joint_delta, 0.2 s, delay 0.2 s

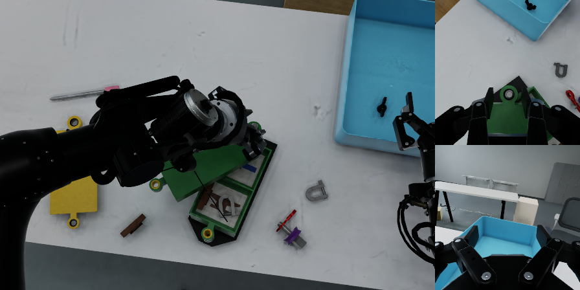R joints 22 -39 41 68 55 28 12, 533 -355 194, 99 12 -3, 12 -98 14, 88. L joints -92 4 9 -65 -111 39 -8, 446 -37 159, 30 -40 -87, -80 -60 -1, 42. Camera 174 -2 1019, 25 3 -97, 11 -99 0

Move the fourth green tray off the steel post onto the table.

L516480513533514490522499
